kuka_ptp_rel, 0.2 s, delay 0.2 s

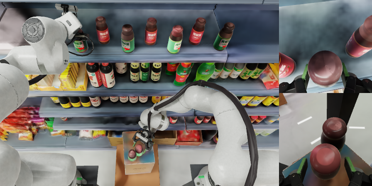R joints 2 93 26 -93 12 145 -146, 245 2 -319, -64 44 -63, 56 83 1, 75. L joints -1 -24 -6 -147 -8 168 8, 562 284 401, 70 -9 -71, -12 -99 0, 59. Camera -119 24 1025, 52 -2 -85, -1 -100 2

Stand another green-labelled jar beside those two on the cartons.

R: GRIP(80.4)
L: GRIP(40.0)
